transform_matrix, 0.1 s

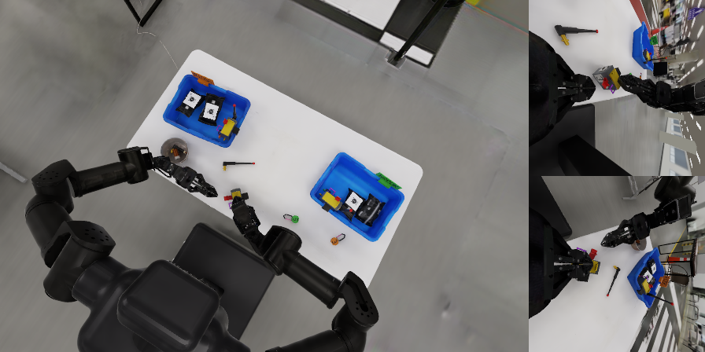R 311 61 92, 35 62 -70, 87 -50 -1, 0. L 284 158 59, 1 -87 -50, -100 -1 1, 0. Camera 292 -82 1152, 15 9 -98, 52 -85 0
right matrix: 0.352 0.866 0.354 0.311 0.602 -0.499 0.623 0.061 0.717 -0.007 -0.697 0.092; gripper: 0.000
left matrix: 0.011 -1.000 0.009 0.284 -0.498 -0.014 -0.867 0.158 0.867 0.005 -0.498 0.059; gripper: 0.000

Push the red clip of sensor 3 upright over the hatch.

right matrix: 0.357 0.866 0.349 0.310 0.611 -0.499 0.615 0.057 0.707 -0.006 -0.707 0.086
left matrix: 0.011 -1.000 0.010 0.284 -0.498 -0.014 -0.867 0.158 0.867 0.005 -0.498 0.059
